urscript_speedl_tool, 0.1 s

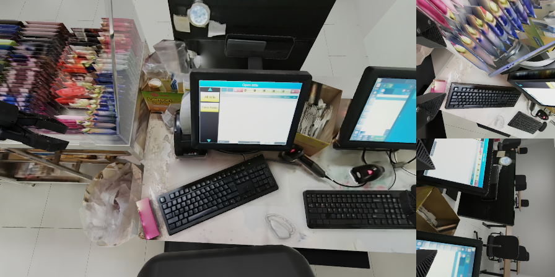R 467 504 91, -32 28 90, 94 1 33, 103. L -391 577 216, 66 75 -4, 45 -43 -79, 67. Camera 895, 0 94 35, 100 0 0

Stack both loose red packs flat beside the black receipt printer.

speedl(in_tool([0.000, 0.000, 0.000, 0.00, 0.00, 0.00]), a=5) # right
rq_move(0) # right
speedl(in_tool([0.026, -0.273, -0.070, 0.53, -0.61, 0.68]), a=5) # left
rq_move(87) # left
